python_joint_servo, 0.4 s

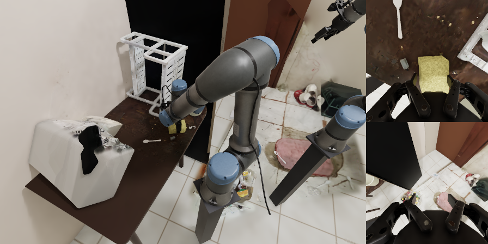R joints -71 -53 -112 -77 82 15, 372 -416 426, 47 0 -88, 1 -100 0, 88. L joints -70 -100 -134 -35 92 -55, 430 380 16, 1 4 -100, 96 -29 0, 79. Camera -300 661 905, 62 -27 -73, -39 -92 1
right.servo_j([-1.247, -0.932, -1.963, -1.342, 1.423, 0.264])
right.gripper.move(0.088)
left.servo_j([-1.230, -1.751, -2.332, -0.609, 1.611, -0.952])
left.gripper.move(0.079)

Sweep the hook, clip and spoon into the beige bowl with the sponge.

left.servo_j([-1.198, -1.757, -2.316, -0.645, 1.576, -0.921])
left.gripper.move(0.076)
